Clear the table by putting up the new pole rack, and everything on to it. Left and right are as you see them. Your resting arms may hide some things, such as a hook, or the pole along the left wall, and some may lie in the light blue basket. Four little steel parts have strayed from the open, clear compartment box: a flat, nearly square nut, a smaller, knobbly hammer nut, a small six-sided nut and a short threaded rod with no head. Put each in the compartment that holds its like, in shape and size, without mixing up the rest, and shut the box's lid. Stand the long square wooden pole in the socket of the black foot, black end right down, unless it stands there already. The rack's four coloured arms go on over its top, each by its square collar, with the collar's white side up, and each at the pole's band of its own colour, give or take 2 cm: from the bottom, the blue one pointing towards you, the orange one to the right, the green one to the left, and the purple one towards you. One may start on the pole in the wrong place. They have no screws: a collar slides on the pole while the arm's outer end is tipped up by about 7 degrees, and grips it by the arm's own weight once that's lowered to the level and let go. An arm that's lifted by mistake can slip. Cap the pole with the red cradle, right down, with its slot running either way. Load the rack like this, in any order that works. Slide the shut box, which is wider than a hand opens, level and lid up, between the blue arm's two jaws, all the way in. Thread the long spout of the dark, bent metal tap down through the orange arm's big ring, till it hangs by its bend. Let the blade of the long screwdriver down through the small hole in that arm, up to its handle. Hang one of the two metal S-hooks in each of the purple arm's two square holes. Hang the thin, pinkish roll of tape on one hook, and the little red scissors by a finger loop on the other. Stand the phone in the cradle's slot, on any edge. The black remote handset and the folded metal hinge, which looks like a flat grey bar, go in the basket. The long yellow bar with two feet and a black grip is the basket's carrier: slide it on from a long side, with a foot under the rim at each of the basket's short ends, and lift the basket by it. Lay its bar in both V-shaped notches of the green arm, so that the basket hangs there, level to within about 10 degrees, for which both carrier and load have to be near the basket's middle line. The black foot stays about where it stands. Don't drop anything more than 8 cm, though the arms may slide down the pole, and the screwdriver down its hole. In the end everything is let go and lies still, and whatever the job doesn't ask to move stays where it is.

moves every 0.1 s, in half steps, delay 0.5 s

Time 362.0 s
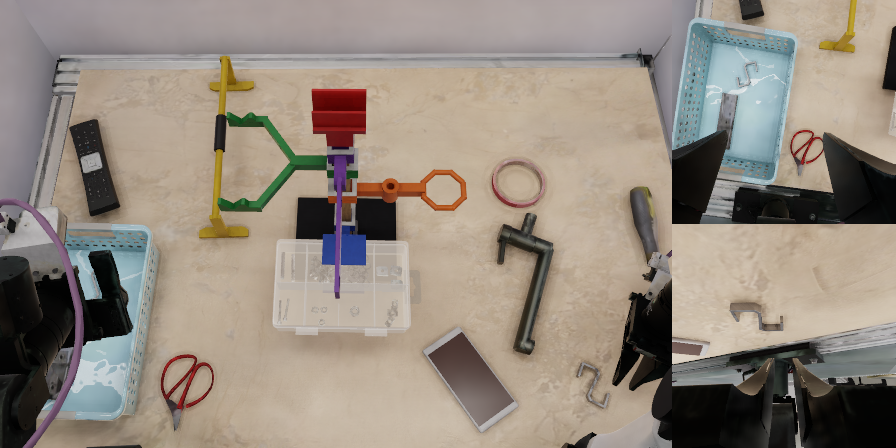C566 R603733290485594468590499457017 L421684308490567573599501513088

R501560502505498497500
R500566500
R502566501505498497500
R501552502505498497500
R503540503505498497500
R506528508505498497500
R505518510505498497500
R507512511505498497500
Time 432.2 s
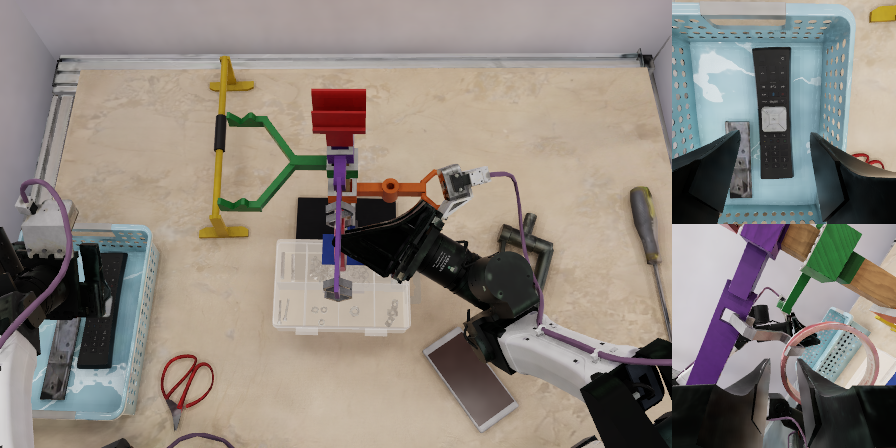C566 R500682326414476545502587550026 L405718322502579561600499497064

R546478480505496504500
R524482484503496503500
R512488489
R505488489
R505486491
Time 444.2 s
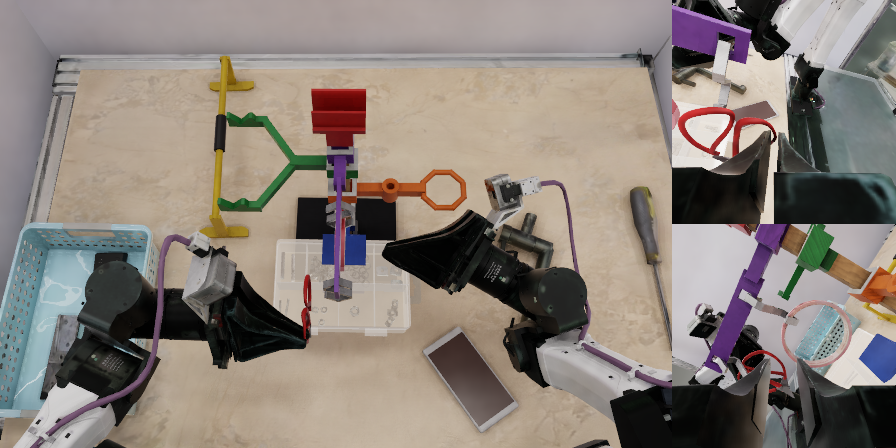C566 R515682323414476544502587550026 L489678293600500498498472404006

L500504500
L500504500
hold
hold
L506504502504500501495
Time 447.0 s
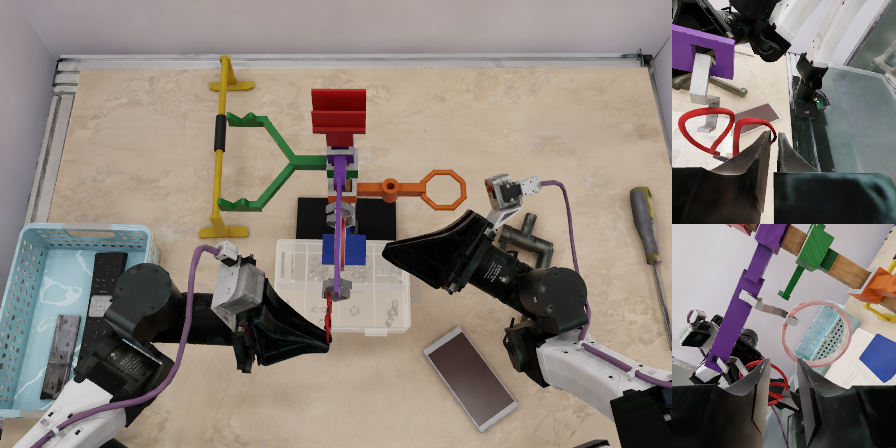C566 R515682323414476544502587550026 L496679292600502497497476403006

L508516502
L510520503
L508526500
L507530498
L505536497
L503542497493500502495
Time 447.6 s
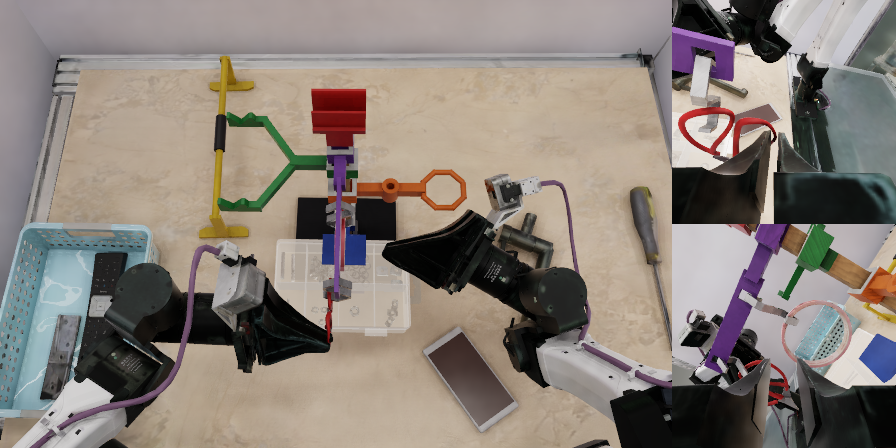C566 R515682323414476544502587550026 L497679293600502497497477403006

L501538496493498504495
L499532496493498504495
L497526495493498502495
L495526494493500502495
L495526494493500502495
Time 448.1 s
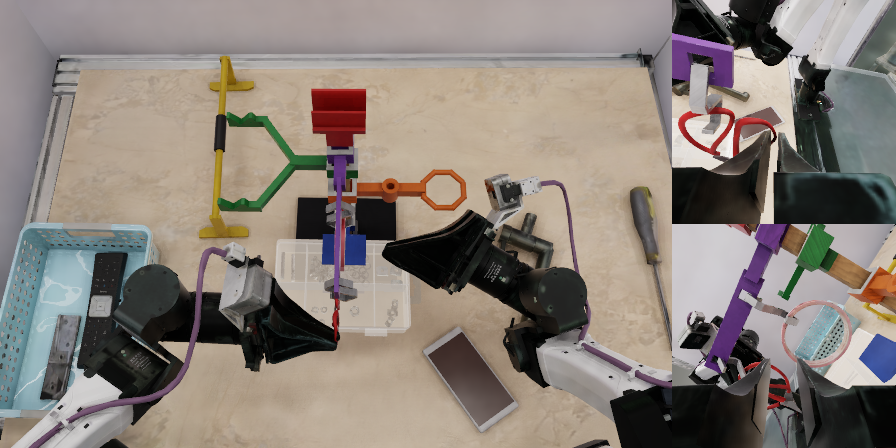C566 R515682323414476544502587550026 L498680293600501497497479402006

L495520494493500502495
L497510497
hold
hold
hold
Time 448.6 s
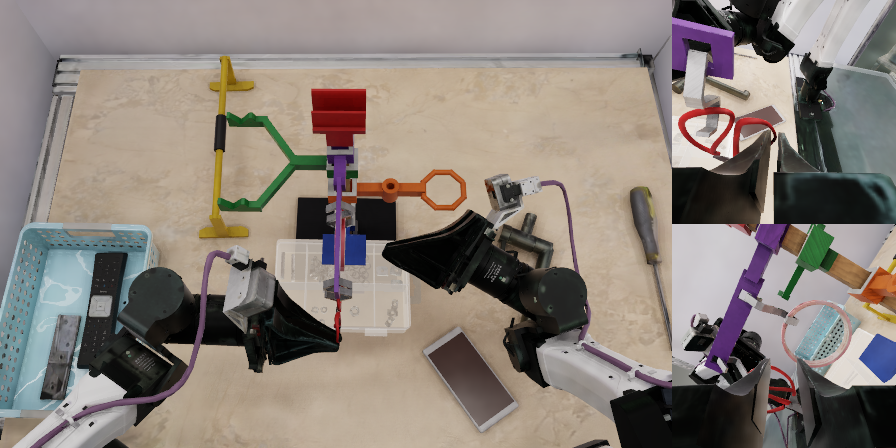C566 R515682323414476544502587550026 L499683293600501497497478403006

L501500498500500500514
L501500498500500500514
L500500500500500500513
hold
hold
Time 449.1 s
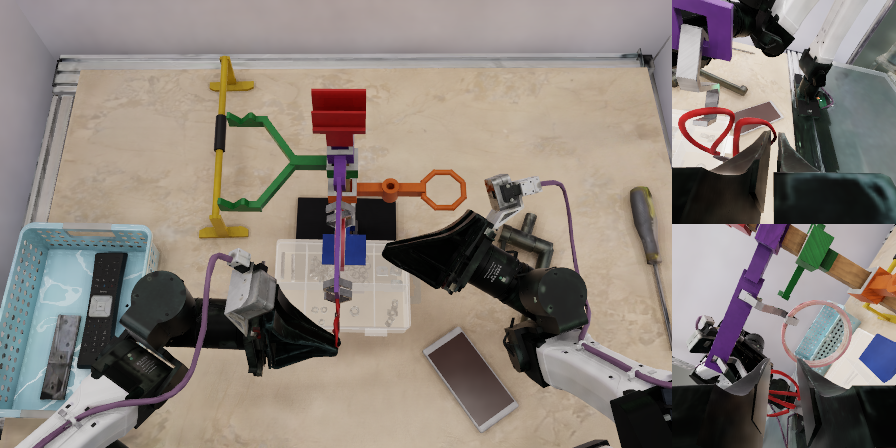C566 R515682323414476544502587550026 L498684292600502497498476403006

hold
hold
L489502495499504502500
L480504490498506501500
L458504487497508503500
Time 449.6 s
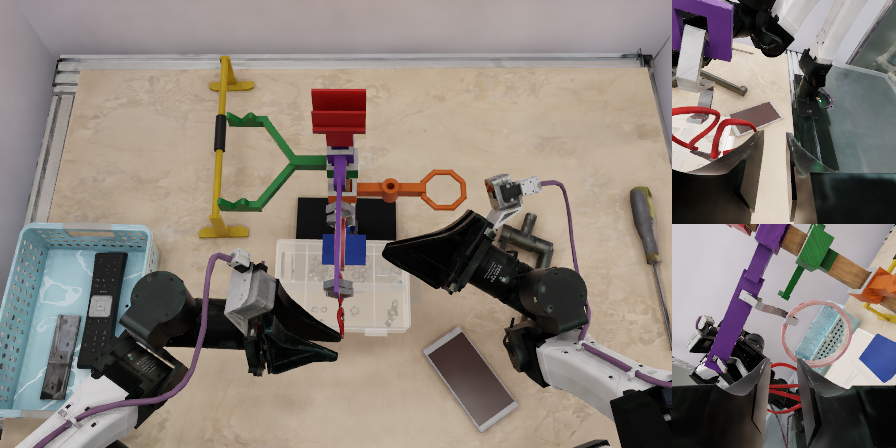C566 R515682323414476544502587550026 L498684292600501497498476403019

L439506488497508503500
L428506491497508503500
L426508488497508503500
L441512489497508503500
L457512491497506503500
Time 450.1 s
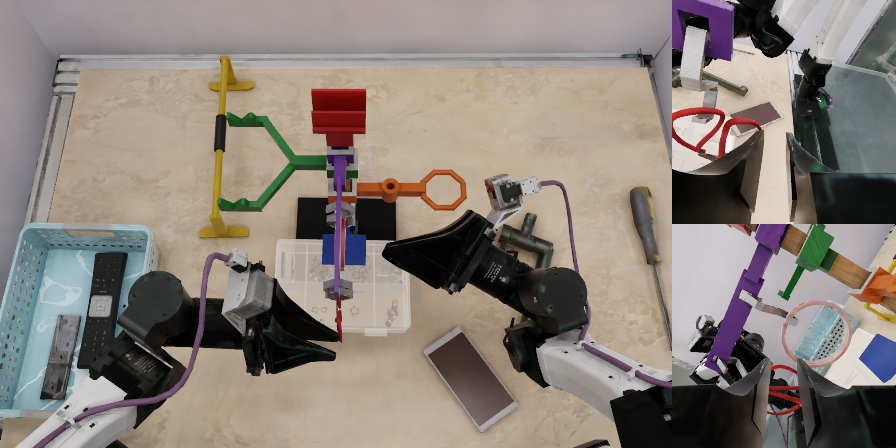C566 R515682323414476544502587550026 L496684292600501497497476403019

L476512489497506503500
L489510488495506503500
L495510490495506503500
L496510493495504503500
L497510495495504503500
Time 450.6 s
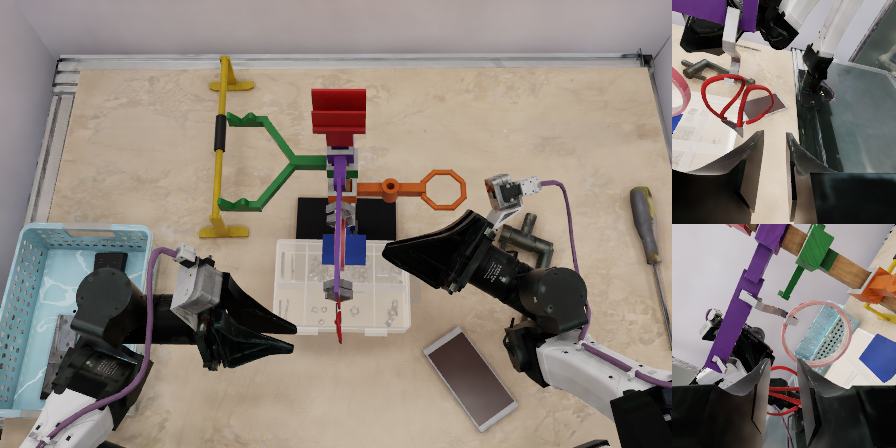C566 R515682323414476544502587550026 L484683294600501500500477403019

L497508495
L497506497
L499504498
hold
hold
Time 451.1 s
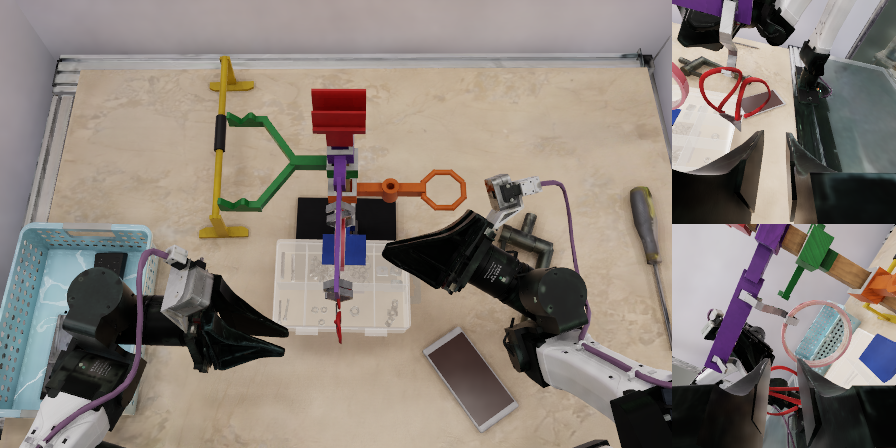C566 R515682323414476544502587550026 L482683293600501498498477403019

hold
hold
R504508514493506494520
R508516529489510488520
R525508547486522477515
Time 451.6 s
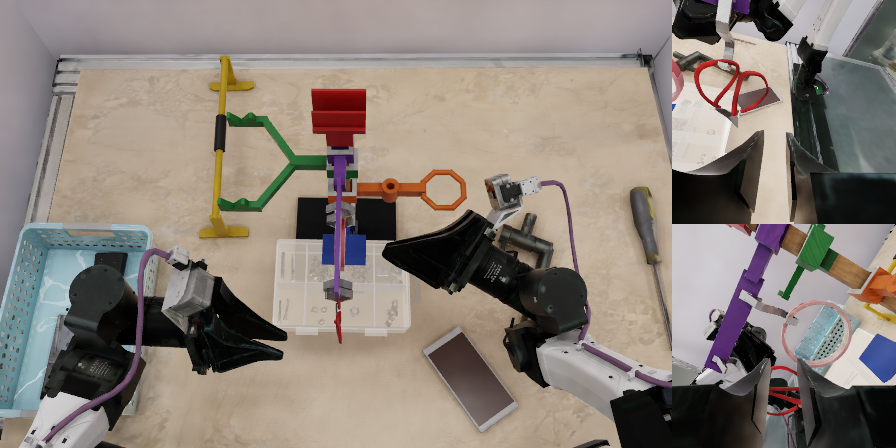C566 R515682323414476544502587550026 L482685293600502497498475403019

R540494560484532468500
R553478562488536465500
R556478556488534463500
R560500545482532461500
R562520537477532460500
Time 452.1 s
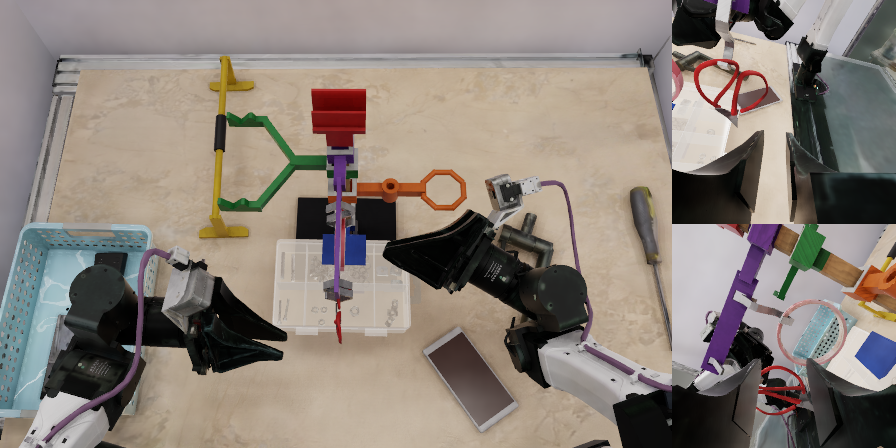C566 R516684325414481548506589546045 L482685293600502497497475403019

R567528535475532457500 L499496502
R573524536480530456500 L499496502
R579524536479530452500 L499496502
R583532531478528449500 L502496501
R604550542470530439500 L500496500
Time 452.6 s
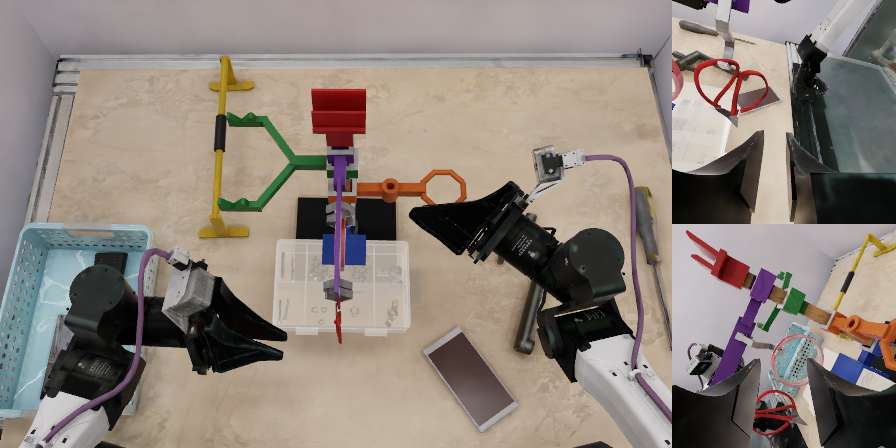C566 R527676334425497566532586540045 L482685293600502497497475403019

R627566557467534430500 L500496500
R639588571462530426500 L499496502
R642612576455524428500 L500496500
R642628557448514430500
R644626543445508433500
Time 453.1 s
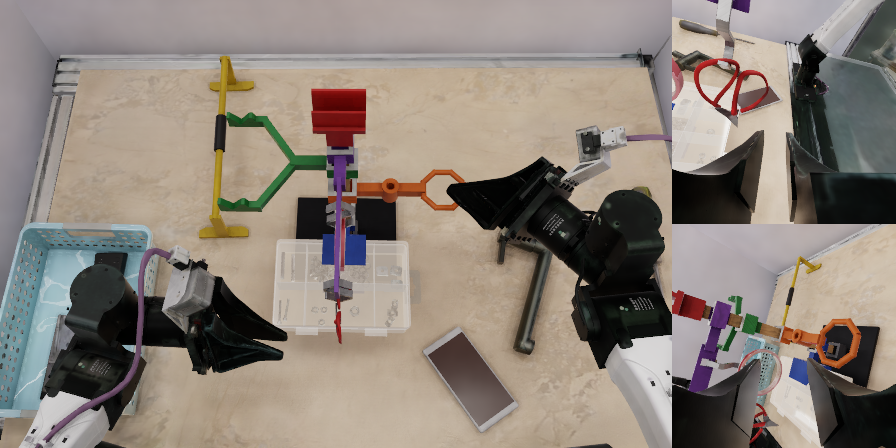C566 R542676341442520579559577524045 L482685293600502497498475403019

R646618521444500437500
R648612507441494440500
R650612487436488448500
R648612471431482452500
R647610450429476460500
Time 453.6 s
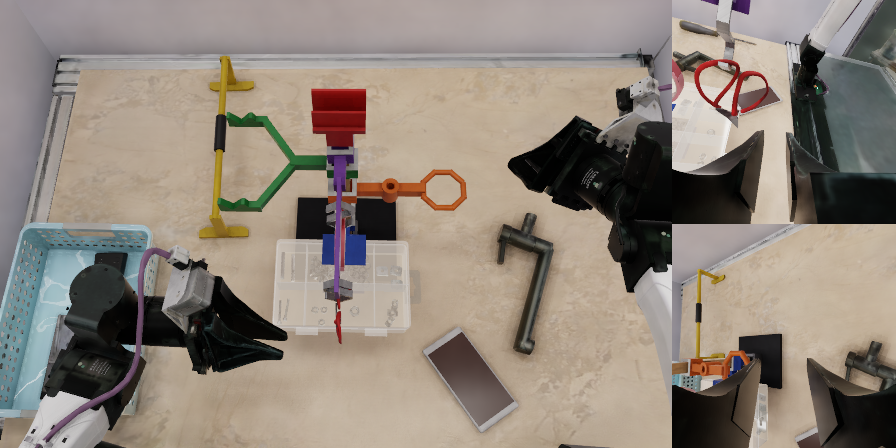C566 R569691357473557577587548495045 L482685293600502497497475403019

R642606436425472465500
R631598424426470474500
R620588419426468482500
R596574422436470491500
R578562427444474498500
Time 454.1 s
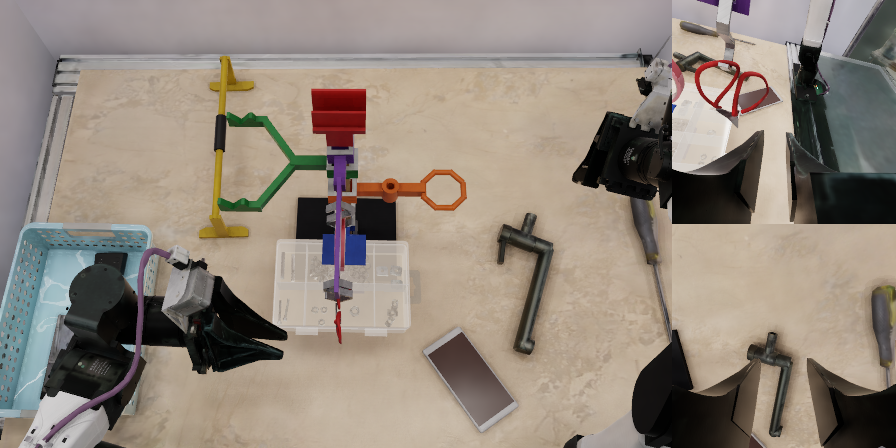C566 R599710359495585552598515486045 L482684293600502497497475403019

R549544440458480502500
R532532455468486503500
R511518470478490504500
R500512479486494506500
R493508483488496507500
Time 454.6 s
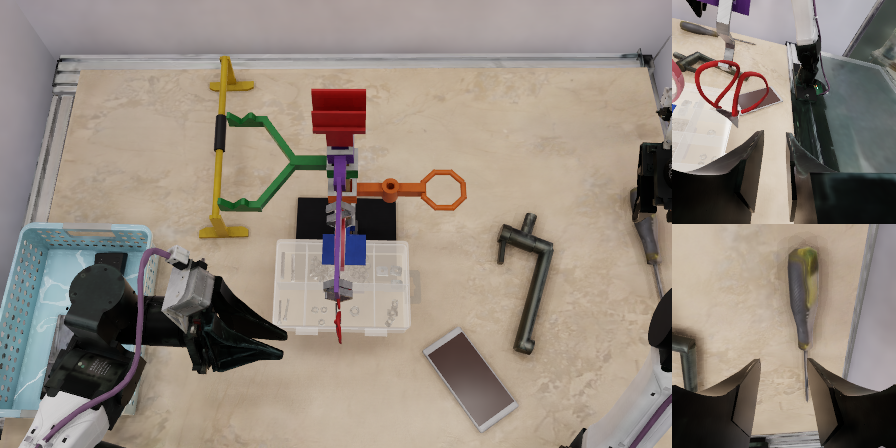C566 R624726350502598518600498496045 L482684293600502497497475403019

R492508485489498507500
R494508486489498507500
R493510488489498507500
R493512488492500506500
R493508489494500505500
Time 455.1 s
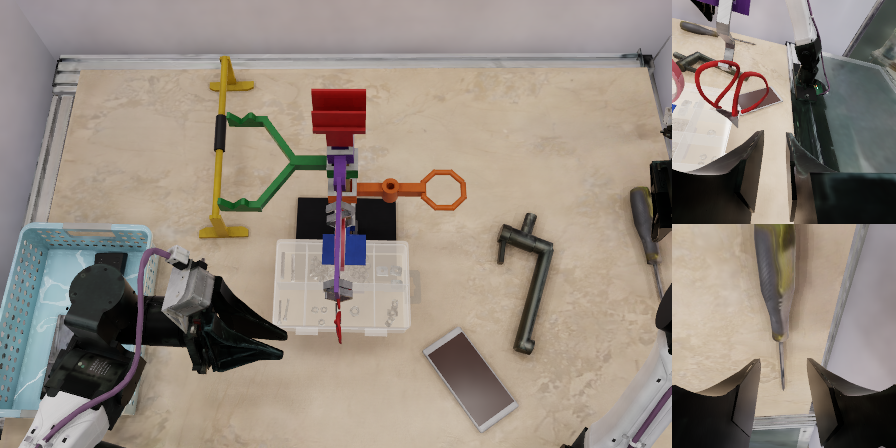C566 R629728346503600509600497502045 L482684293600502497497475403019

R494502492
R495502494
hold
hold
hold
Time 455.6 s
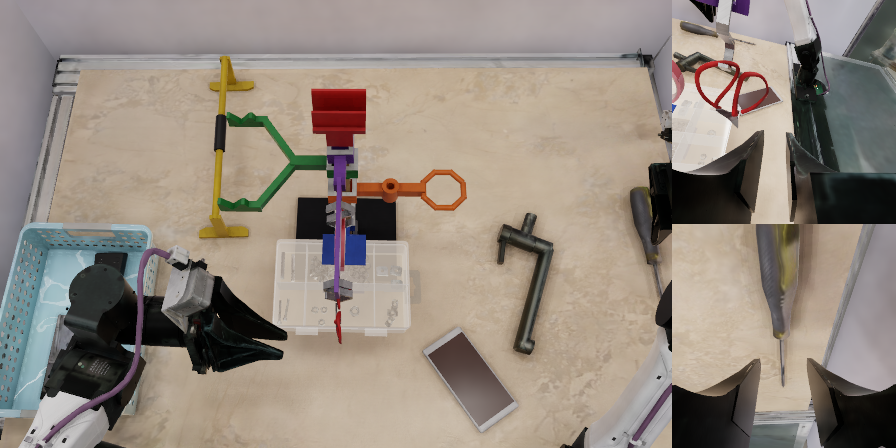C566 R628729345501600505600499503045 L482684293600502497497475403019

hold
hold
R503506509
R506516514507500498500
R507542519507500496500
R509566519507500498500
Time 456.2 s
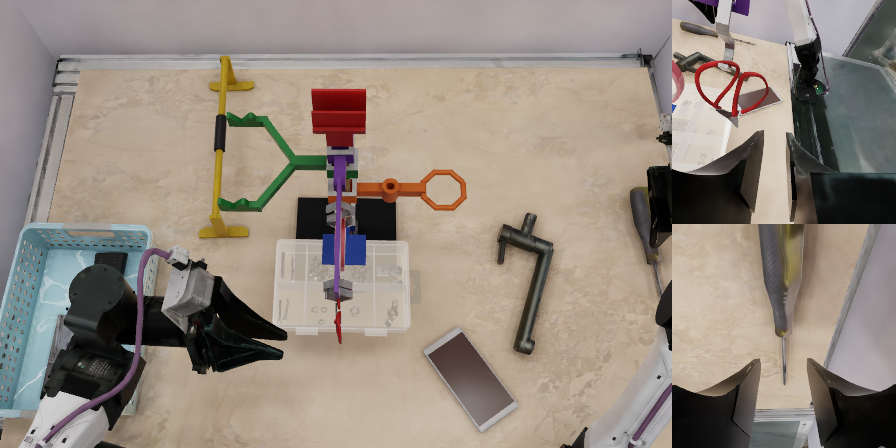C566 R628730344500600503600500503045 L482684293600502497497475403019

R507572517505500497500
R509570519507500498500
R506564516502500499500
R503556511
R503538511
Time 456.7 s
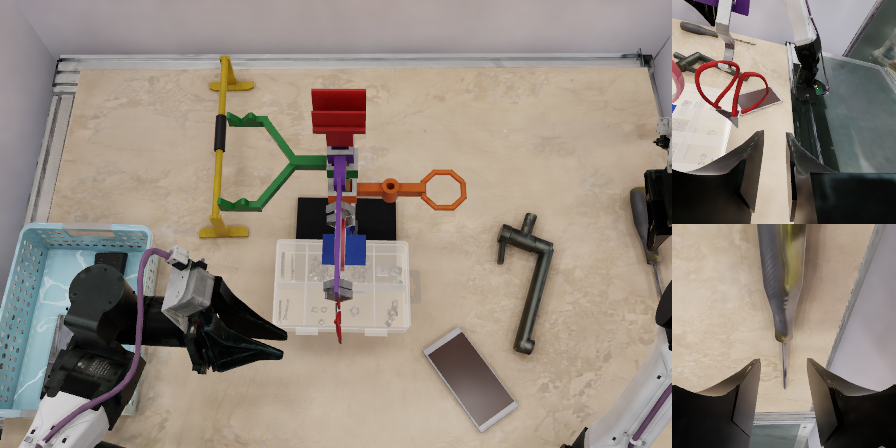C566 R628734344500600503600500503045 L482684293600502497497475403019

R502524509
R502514509
R502512509
R500512506
R500512506
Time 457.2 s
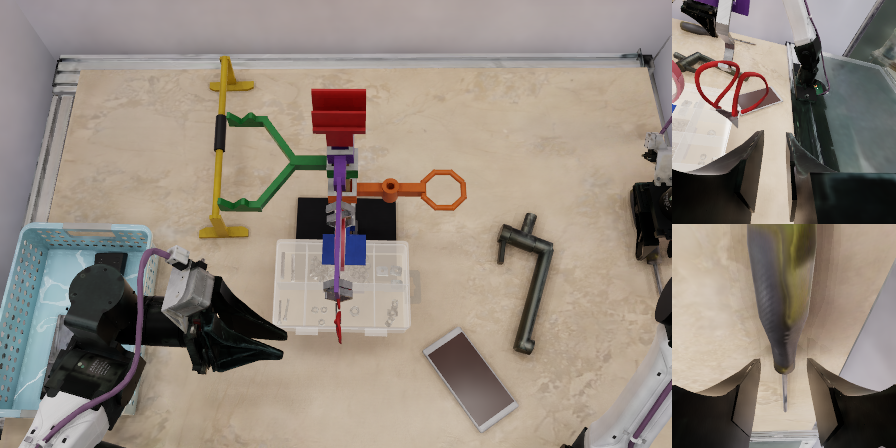C566 R628744344500600504600500503045 L482684293600502497497475403019

R500510506
R499510504
R498506501
hold
R499496502
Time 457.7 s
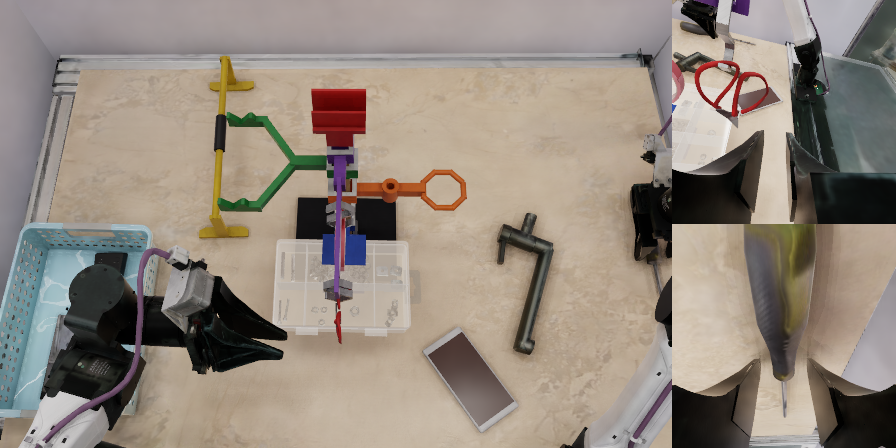C566 R628744345501600505600499503045 L482684293600502497497475403019

hold
hold
hold
hold
hold
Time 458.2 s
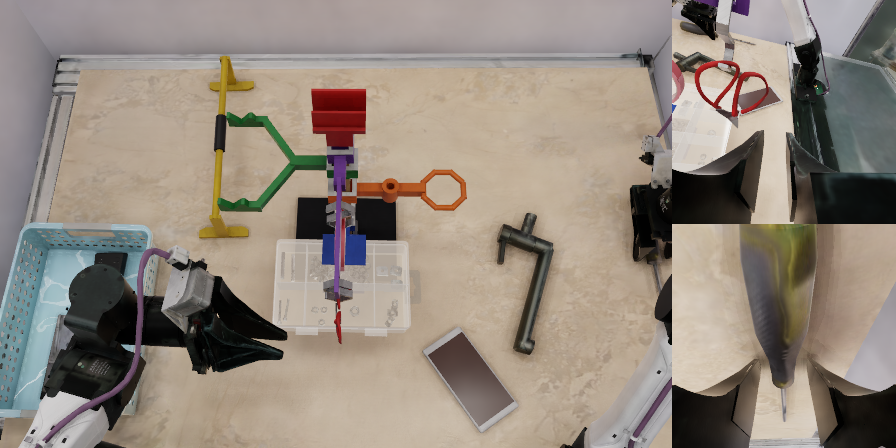C566 R628746345501600505600499503045 L482684293600502497497475403019

R500498500500500500460
R500498500500500500460
R500498500500500500466
R500498500500500500476
R500498500500500500475
R500498500500500500475
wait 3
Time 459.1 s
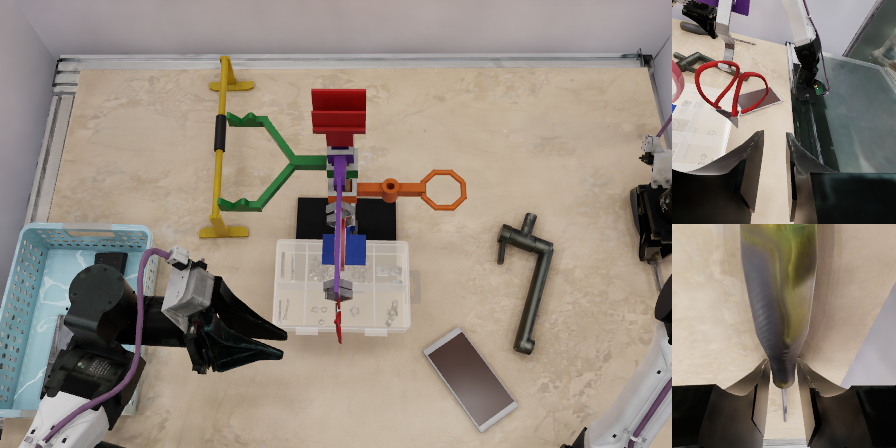C566 R628746345501600505600499503026 L482684293600502497497475403019

hold
R497484495498500501490 L505492512496494501540
R494472492495500503490 L508484521491490503540
R490442499501500504490 L517464541483482507540
R486414511507500504490 L523452557474474511532
R462390543525498506490 L533428572466464517527
R435368570541494508490 L536414582460454521515
R401348587555490512490 L531418576460450528500
R378328599564486515490 L524438566462448530500
R367320594570484519490 L509474555459446538500
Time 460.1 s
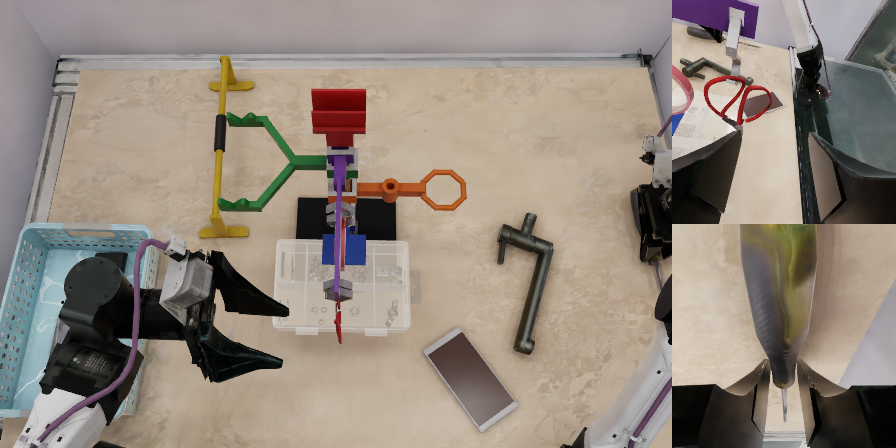C566 R628742344499600502600501503026 L484677296600503500501475403074

R366322585568482523490 L496494549460444544500
R368324571568480525490 L494508557464434556500
R365326560565478526490 L493514565469424568500
R361322546565476528490 L501536565477430568500
R358314535566474530490 L499556565483436564500
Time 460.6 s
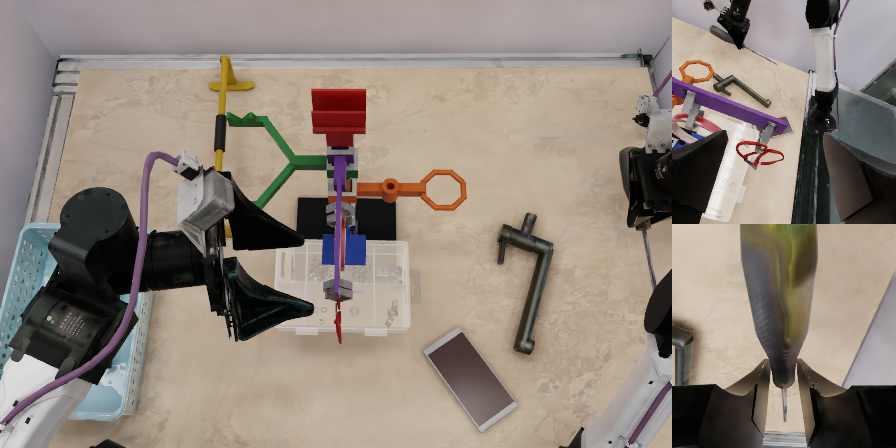C566 R613723356493597524599505510026 L492653307597512521524466409088

R359310518566470532490 L491578558487444557500
R358308506566468532490 L489574551491452550500
R362310488563466534490 L489558543496462541500
R361312475561464533490 L490544539500468534500
R368320460557462532490 L492540535502472530500
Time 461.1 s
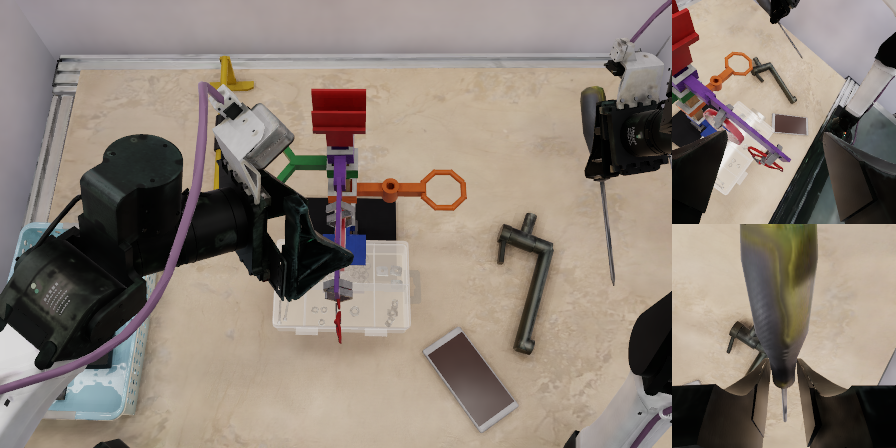C566 R589698363476584548596513525026 L498645316579540546559469426088

R377330451553462531490 L495540532504474528500
R393350453548462529490 L498540529504476528500
R404366457546464526490 L500538529506478529500
R416382468543466523490 L503534524507480527500
R418392473543468523490 L504530520508484523500
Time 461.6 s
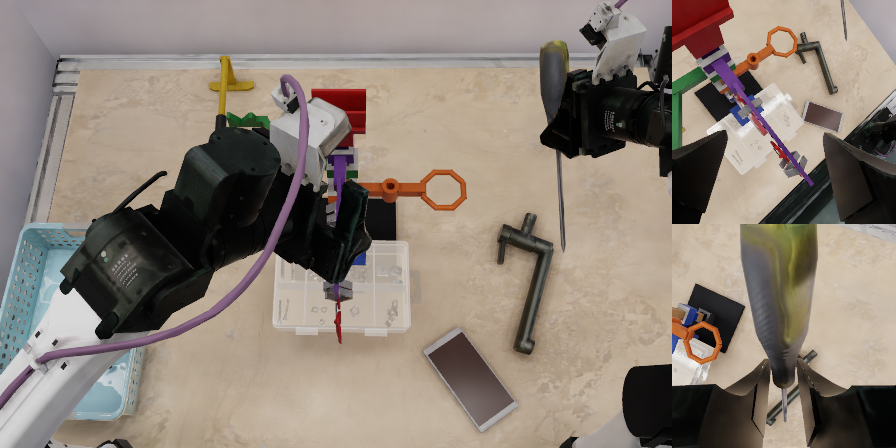C566 R565671360454562563587518546026 L499655322558558557578483440088

R423406479541468523490 L498522514506486516500
R426414482540468520490 L494514513505490512500
R433424486538470520490 L490508514504490507500
R438428490537472517490 L492506512502492507500
R444436492535474517490 L493506510502492507500
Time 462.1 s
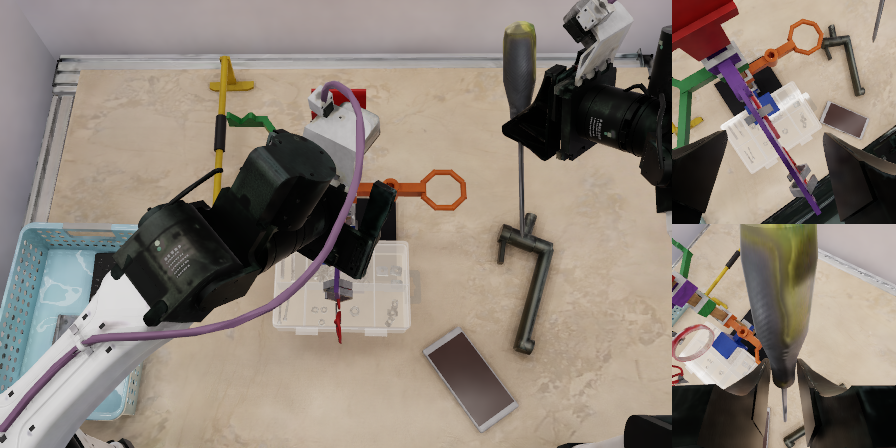C566 R548654352435544562574518564025 L502661325544564563584495446088

R446436492535474517490 L495506509503494505500
R446438492535474517490 L496510507501494504500
R444440492535474517490 L497510503
R443444494535474517490 L499510502
R445446494535474517490 L502510501
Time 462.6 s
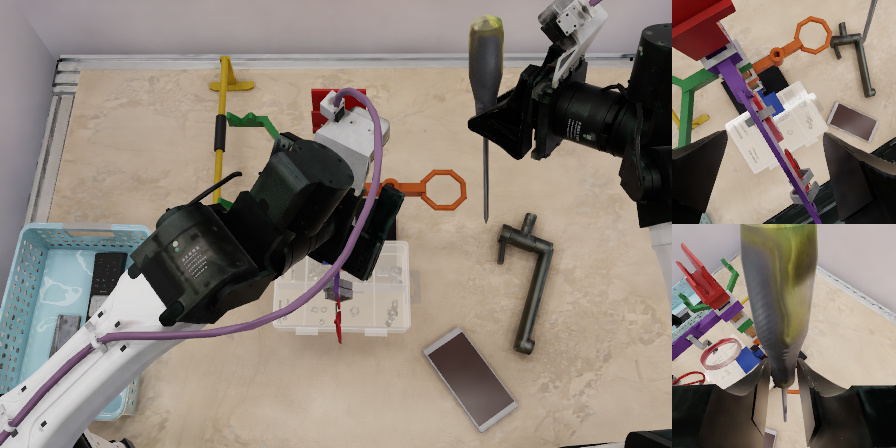C566 R538648351424532556563517576025 L501661325541564565585498447088

R447450497535474517490 L502508499
R448454499535474517490 L502508499
R448460501533474514490 L501506498
R447468503531474514490 L499504498
R448478505530474513490 L498504499
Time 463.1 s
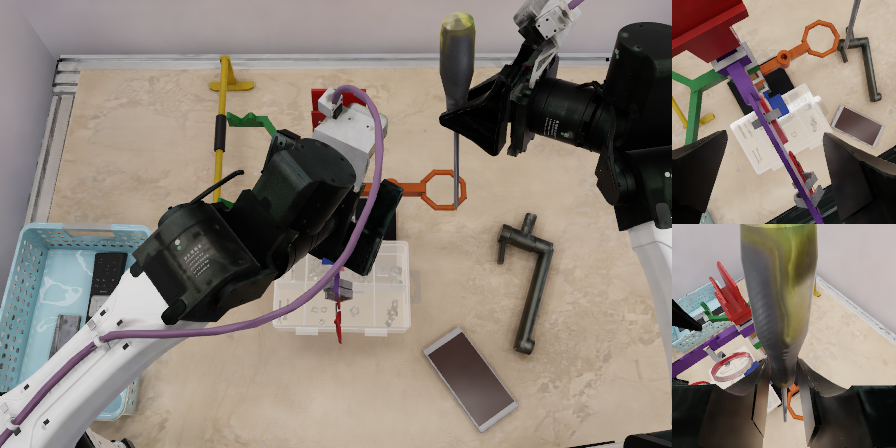C566 R529646351416522549553514584025 L501661327538564566587500450088

R448488505528474512490 L498504499
R453498503522476511490
R458500502520478510490
R469492499516484509490
R482486499515488507490
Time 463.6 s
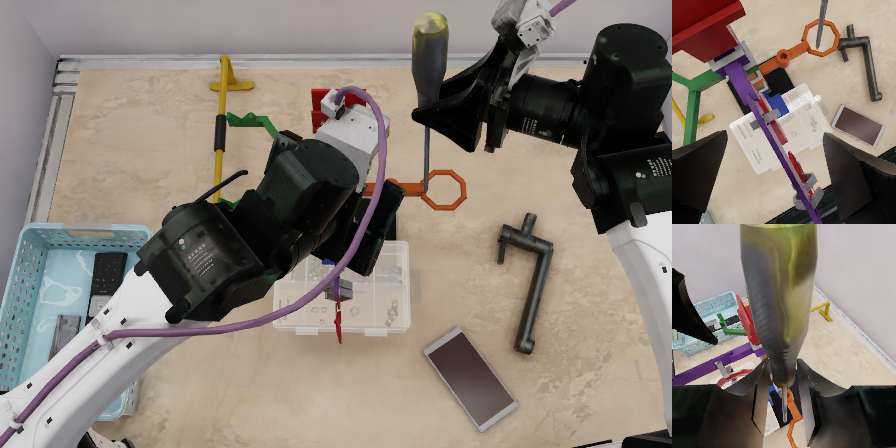C566 R520643350409511540541507591025 L501662326538565566587500450088

R488480498515492507490
R492480500513494506490
R492482500513496506490
R492486500511496503490 L501496498
R494488500510496503490 L501496498
